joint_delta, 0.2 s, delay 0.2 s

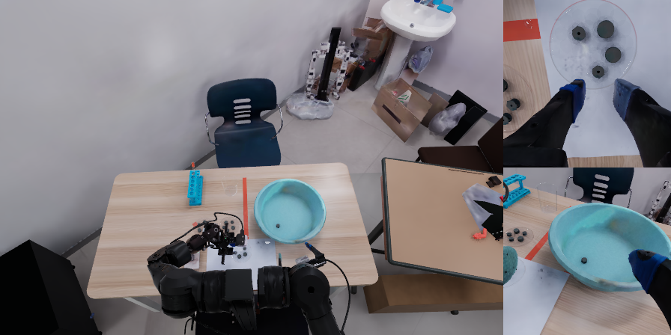R joints -64 20 11 118 5 9 28, 171 -172 225, 95 27 -18, 30 -95 12, 94. L joints -36 -31 73 76 -24 -43 39, 239 53 49, -3 -34 -94, -100 10 0, 23. Camera -147 -27 1238, 56 -1 -83, -5 -100 -2

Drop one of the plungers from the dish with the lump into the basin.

L501508505483511498485499
